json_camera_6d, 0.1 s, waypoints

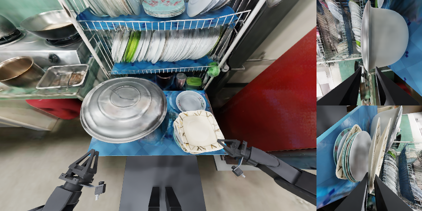R 313 186 481, -77 -29 56, -29 -63 -72, 12. L -260 194 381, 25 -76 60, -7 60 79, 33. Base. Camera 654, 0 -50 -87
{"right": {"position": [0.313, 0.186, 0.481], "rotation": [-0.566, 0.717, -0.407, -0.287, -0.634, -0.717], "gripper": 0.012}, "left": {"position": [-0.260, 0.194, 0.381], "rotation": [0.965, 0.244, -0.095, -0.074, 0.603, 0.794], "gripper": 0.033}, "base": [0.000, 0.000, 0.000]}

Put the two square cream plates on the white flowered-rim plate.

{"right": {"position": [0.315, 0.181, 0.483], "rotation": [-0.567, 0.714, -0.411, -0.284, -0.637, -0.716], "gripper": 0.000}, "left": {"position": [-0.260, 0.195, 0.381], "rotation": [0.967, 0.233, -0.103, -0.061, 0.604, 0.795], "gripper": 0.034}, "base": [0.000, 0.000, 0.000]}
